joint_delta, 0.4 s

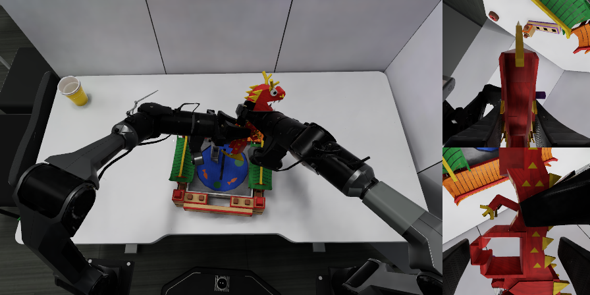R joints 40 85 -65 -22 29 -112, 356 -80 262, 67 32 -67, 8 87 49, 99. L joints -24 107 -70 -90 58 -92, 335 -42 239, 6 -95 -29, 83 21 -51, 29. Camera 2 -5 852, 42 2 -91, 1 -100 -2

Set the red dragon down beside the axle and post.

R499497499512508491501 L500500500500500500471
